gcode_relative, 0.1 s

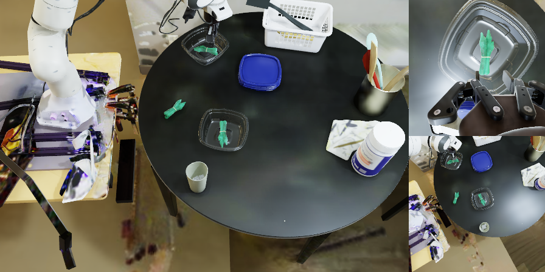R 544 278 82, 0 0 -100, 28 96 0, 50. Camera 464 -888 1241, 2 51 -86, 100 -4 -1

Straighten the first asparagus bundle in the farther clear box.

G91 G1 X-3.8 Y0.2 Z-13.6 A0.1 B0.1 C-0.4 S50.4
